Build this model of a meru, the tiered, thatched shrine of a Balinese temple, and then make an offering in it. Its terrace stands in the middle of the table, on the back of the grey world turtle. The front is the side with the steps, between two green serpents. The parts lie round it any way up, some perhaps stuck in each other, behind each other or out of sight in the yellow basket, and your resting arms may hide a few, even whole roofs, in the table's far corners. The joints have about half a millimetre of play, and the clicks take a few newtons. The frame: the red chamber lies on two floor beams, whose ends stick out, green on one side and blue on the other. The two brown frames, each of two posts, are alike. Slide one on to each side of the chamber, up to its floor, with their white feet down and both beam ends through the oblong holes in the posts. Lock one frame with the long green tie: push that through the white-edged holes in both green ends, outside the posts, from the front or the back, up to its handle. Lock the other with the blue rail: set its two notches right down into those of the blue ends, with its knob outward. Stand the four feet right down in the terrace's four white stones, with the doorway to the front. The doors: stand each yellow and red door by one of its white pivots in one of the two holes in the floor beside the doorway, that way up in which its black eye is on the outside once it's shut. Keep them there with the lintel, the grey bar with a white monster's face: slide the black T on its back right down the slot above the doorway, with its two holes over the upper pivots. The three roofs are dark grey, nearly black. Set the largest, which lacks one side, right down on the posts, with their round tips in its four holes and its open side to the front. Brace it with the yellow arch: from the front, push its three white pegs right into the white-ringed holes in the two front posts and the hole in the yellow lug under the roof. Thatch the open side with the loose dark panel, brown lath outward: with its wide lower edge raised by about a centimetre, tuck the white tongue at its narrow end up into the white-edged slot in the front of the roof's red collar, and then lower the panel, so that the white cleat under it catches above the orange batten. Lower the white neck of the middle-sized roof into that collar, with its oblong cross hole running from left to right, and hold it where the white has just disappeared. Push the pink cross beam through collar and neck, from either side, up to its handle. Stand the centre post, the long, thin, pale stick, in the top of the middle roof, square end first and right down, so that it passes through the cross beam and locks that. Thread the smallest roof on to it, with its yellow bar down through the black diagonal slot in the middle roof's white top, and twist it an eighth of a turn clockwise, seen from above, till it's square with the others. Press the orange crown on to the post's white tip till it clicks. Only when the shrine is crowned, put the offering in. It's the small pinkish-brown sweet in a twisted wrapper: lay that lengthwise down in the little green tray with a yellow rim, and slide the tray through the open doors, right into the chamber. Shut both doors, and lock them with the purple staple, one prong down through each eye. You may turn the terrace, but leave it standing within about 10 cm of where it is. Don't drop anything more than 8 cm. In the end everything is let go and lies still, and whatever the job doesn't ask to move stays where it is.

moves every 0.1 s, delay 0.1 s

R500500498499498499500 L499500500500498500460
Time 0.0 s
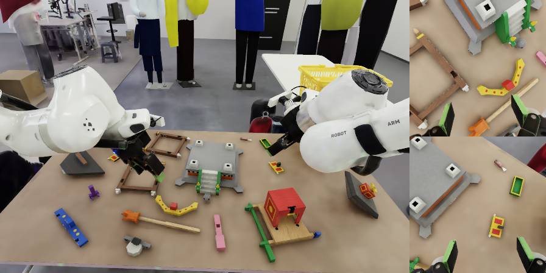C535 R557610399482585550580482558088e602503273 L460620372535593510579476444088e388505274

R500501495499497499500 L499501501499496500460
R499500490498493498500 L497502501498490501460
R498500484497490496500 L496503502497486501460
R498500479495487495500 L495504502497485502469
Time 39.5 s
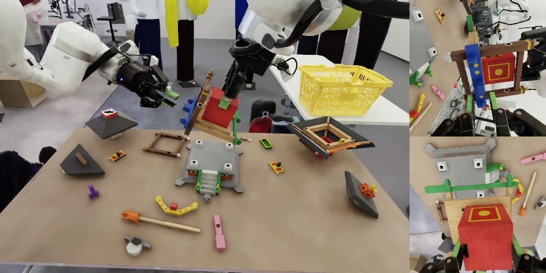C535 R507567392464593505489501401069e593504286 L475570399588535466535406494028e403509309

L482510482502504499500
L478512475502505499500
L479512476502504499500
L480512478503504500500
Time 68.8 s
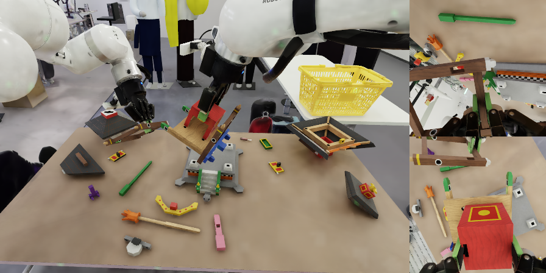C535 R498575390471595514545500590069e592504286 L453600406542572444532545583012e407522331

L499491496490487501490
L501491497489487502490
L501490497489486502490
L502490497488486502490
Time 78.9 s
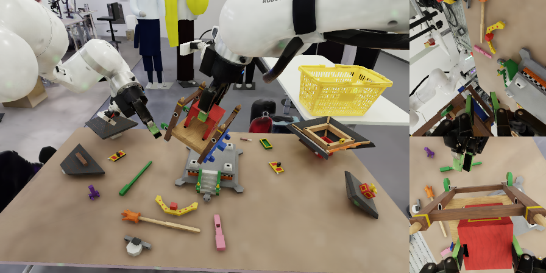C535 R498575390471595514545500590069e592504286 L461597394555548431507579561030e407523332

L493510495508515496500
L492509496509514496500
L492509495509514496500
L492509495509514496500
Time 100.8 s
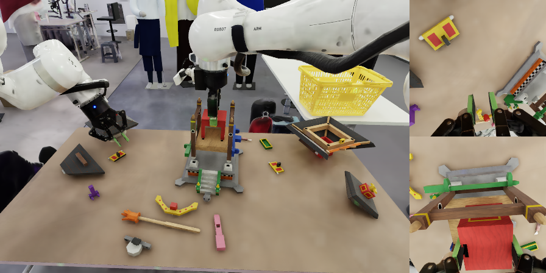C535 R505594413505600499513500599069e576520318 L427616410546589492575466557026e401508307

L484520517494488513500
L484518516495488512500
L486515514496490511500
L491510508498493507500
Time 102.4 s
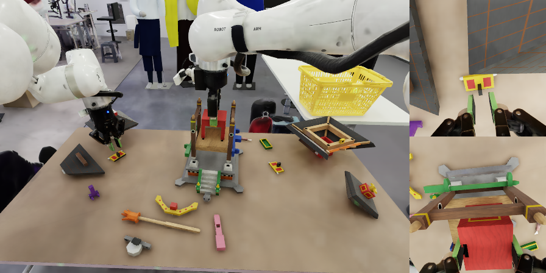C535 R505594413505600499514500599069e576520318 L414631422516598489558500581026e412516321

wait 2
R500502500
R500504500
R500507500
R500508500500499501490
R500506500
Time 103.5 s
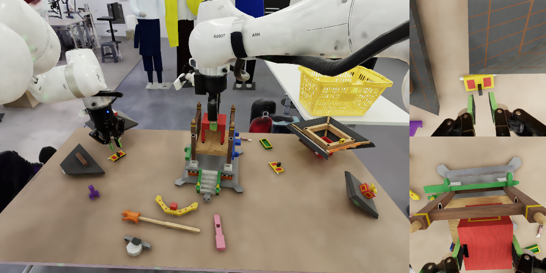C535 R505598412505600499513500599069e576520319 L414631422516598489558500582026e412516321

R500505499
R500503500
hold
hold
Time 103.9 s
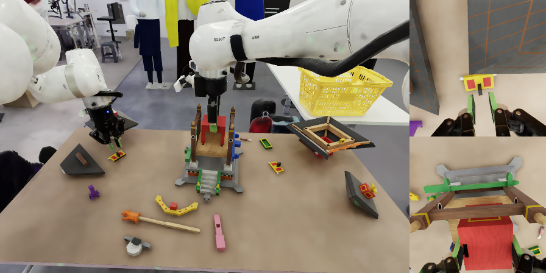C535 R505599412505600499513500599069e576520319 L414631422517598489558500582026e412516321

hold
hold
hold
hold
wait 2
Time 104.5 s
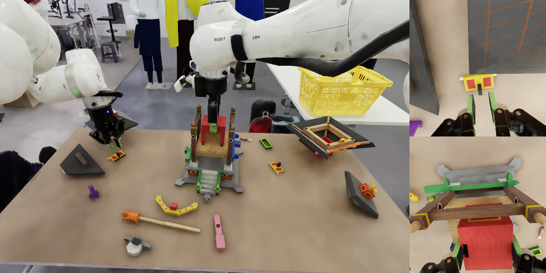C535 R505599412505600499513500599069e576520319 L414631422517598489558500582026e412516321

R500501500500500500517
R500501500500500500517
R500501500500500500517
R500500500500500500511
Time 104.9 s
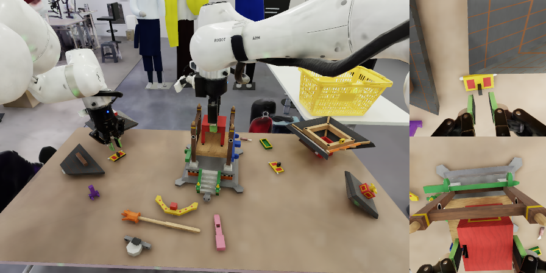C535 R505600412505600499513500599084e576520318 L414631422517598489558500582026e412516321

hold
hold
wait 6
R500497500 L501505499500501499500
R500494500 L501510498499501499500
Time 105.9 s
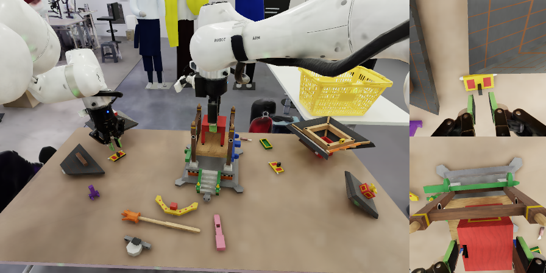C535 R505599412505600499513500599086e576520318 L414632422517598489558499581026e412516322

R500486500 L502517498
R499481500 L503520500500500499500
R499480500 L503514500
R499484499 L500507501
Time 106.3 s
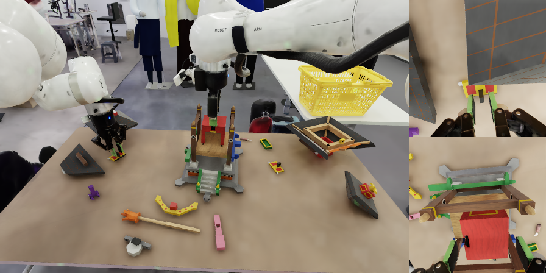C535 R505592412505600499513500599086e576520318 L415639421519597487558499581026e413518323

R500488500
R500490500 L501501501
R500492500 L500502501
R499496500 L499502501
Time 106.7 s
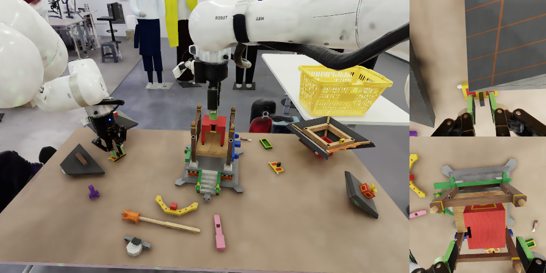C535 R505588412505600499513500599086e576520318 L415639421519597488558499581026e414518324

R499496500 L499502501
R500495501
R500493501
R499494501
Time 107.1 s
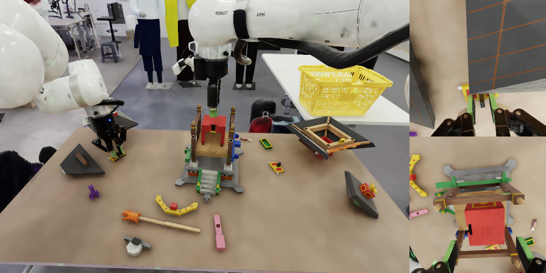C535 R505586412505600499513500599086e576520318 L415639421519597488558499581026e414518324

R499497501 L500500500500500500474
L500500500500500500474
L500500500500500500477
L500500500500500500487
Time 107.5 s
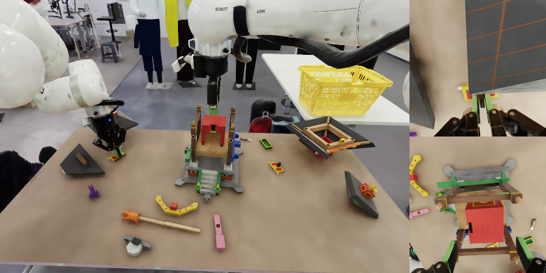C535 R505584412505600499513500599086e576520318 L415639421519597488558499581008e414518324

L500500500499500500493
L500500500499500500493
L500500500500500500493
hold
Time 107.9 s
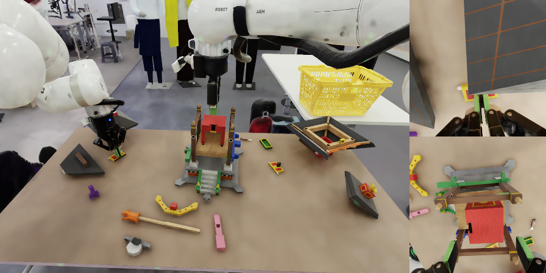C535 R505584412505600499513500599086e576520318 L415639421519597487558499581008e414518324

hold
hold
hold
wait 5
R497498499501498499460 L500497500
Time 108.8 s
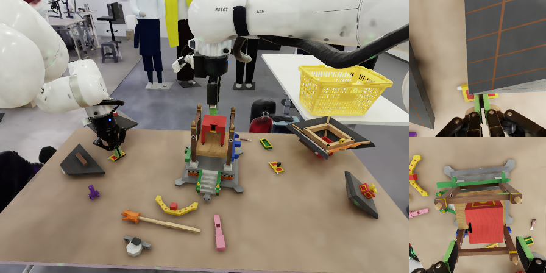C535 R505584413505600499513500599086e576520318 L415639421519597488558499581008e414518324

R495496498502496499460 L500495500
R489492496506492497460 L500488500
R485489496508488496460 L499484500
R482488494510487495460 L502479499501502498493
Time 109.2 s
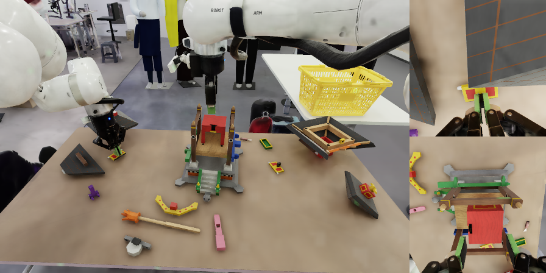C535 R500581412508599507500493600052e575519317 L415636421519597488558499581008e412517322

R483490494509487496465 L505478498502504495493
R483491495510486496475 L509479495504506491493
R482491494510485495485 L511481494505508488493
R481492494511485495495 L513481493506510486493
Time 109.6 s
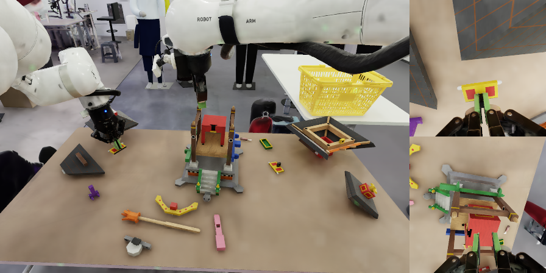C535 R492577409511597523478480595017e573517312 L419627419529595491565488575008e408513317

R481494495510486495500 L514480494506510485493
R482495495511486495500 L515479493506510485493
R481495494511485495500 L513481493507510486493
R481497494510485496500 L514480493507510486493
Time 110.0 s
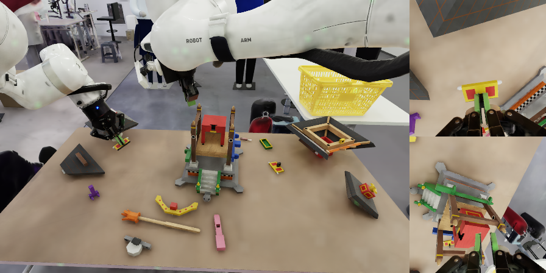C535 R483574407511591540456468584017e572516308 L424619416547588493571467562008e403510312

R484497495509487496500 L515479493507510485493
R483499496510486496500 L515478493506510485493
R481499493510485495500 L515479493507511485493
R481501492510485495500 L514480494507511485493
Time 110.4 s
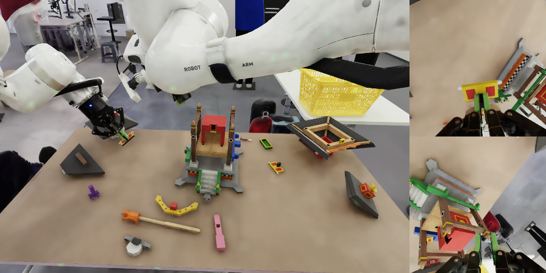C535 R475573405506584554437461567017e572514304 L431611412564577493570446547008e400509309

R481501494511485495500 L513480494506509486493
R481503495511485496500 L513479494506510486493
R482504494510485496500 L515478494507511485493
R481504494510485496500 L514479494506510485493
